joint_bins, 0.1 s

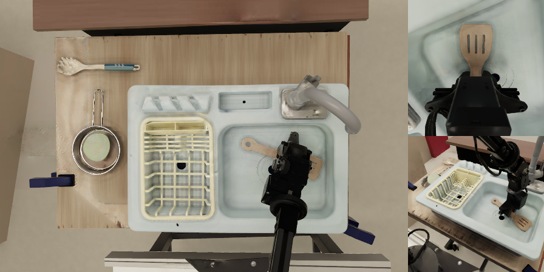R joints -20 16 28 2 43 91, 281 -106 40, 0 -2 -100, -92 39 -1, 20. Camera 347 -15 788, -3 7 -100, -5 -100 -7

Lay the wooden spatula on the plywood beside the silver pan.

129 122 126 128 135 129 0
